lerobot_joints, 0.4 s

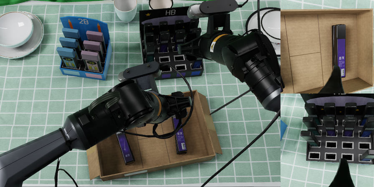R joints 26 91 -81 -7 47 18, 400 -129 230, 58 18 -79, 19 -98 -9, 54. L joints -57 97 -88 6 59 -69, 246 -47 191, 28 -32 -91, 10 -93 36, 63. Camera 4 -2 851, 39 2 -92, 1 -100 -1
{"right_j1.pos": 25.6, "right_j2.pos": 91.0, "right_j3.pos": -80.8, "right_j4.pos": -6.9, "right_j5.pos": 47.2, "right_j6.pos": 18.3, "right_grip.pos": 54, "left_j1.pos": -57.1, "left_j2.pos": 97.3, "left_j3.pos": -87.7, "left_j4.pos": 6.3, "left_j5.pos": 59.3, "left_j6.pos": -68.7, "left_grip.pos": 63}

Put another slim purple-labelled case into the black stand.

{"right_j1.pos": 18.9, "right_j2.pos": 85.8, "right_j3.pos": -71.5, "right_j4.pos": 1.3, "right_j5.pos": 40.4, "right_j6.pos": 8.3, "right_grip.pos": 63, "left_j1.pos": -58.0, "left_j2.pos": 101.4, "left_j3.pos": -94.3, "left_j4.pos": 2.4, "left_j5.pos": 60.8, "left_j6.pos": -68.8, "left_grip.pos": 64}
